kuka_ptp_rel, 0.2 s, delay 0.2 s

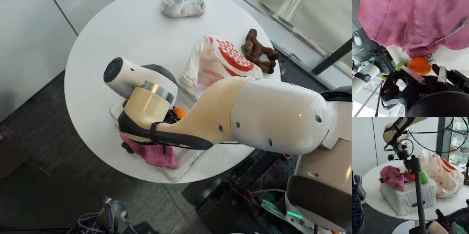R joints 25 33 -6 -98 -5 103 124, 520 155 193, -39 -27 -88, 91 -26 -32, 85. Camera 360 308 1006, 20 -18 -96, -66 -75 0

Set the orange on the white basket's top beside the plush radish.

PTP_REL {A1 -0.09, A2 0.12, A3 0.01, A4 0.05, A5 0.11, A6 -0.03, A7 -0.20}
GRIP(44.9)
